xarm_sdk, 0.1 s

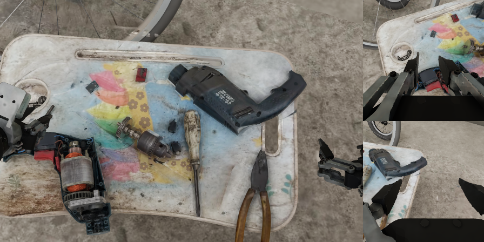R 410 -205 148, 79 13 -60, 15 -99 -1, 92. L 467 314 115, 59 -22 -78, -41 -91 -5, 33. Camera 117 71 960, 37 0 -93, -1 -100 0
right.set_servo_cartesian([409.8, -205.1, 148.3, -178.8, -53.4, 7.4])
right.set_gripper_position(850)
left.set_servo_cartesian([467.2, 313.9, 115.4, -176.3, -38.8, -26.3])
left.set_gripper_position(300)

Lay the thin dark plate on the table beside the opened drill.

left.set_servo_cartesian([477.7, 311.2, 107.7, -175.7, -35.9, -28.6])
left.set_gripper_position(282)
